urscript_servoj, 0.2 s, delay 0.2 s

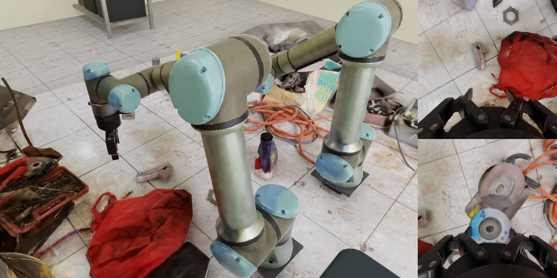R joints 97 -84 123 -130 -90 -156, 428 -44 129, 0 0 -100, -29 -96 0, 87. L joints 94 -75 100 -116 -90 -55, 553 406 197, 0 0 -100, -87 50 0, 87. Camera -252 719 884, 57 -54 -62, -68 -73 1
servoj([1.6871, -1.4607, 2.1504, -2.2671, -1.5658, -2.7153]) # right
rq_move(0) # right
servoj([1.6464, -1.3075, 1.7523, -2.0276, -1.5744, -0.9594]) # left
rq_move(0) # left

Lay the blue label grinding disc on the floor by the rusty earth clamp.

servoj([1.6882, -1.4659, 2.1471, -2.2582, -1.5658, -2.7142]) # right
rq_move(42) # right
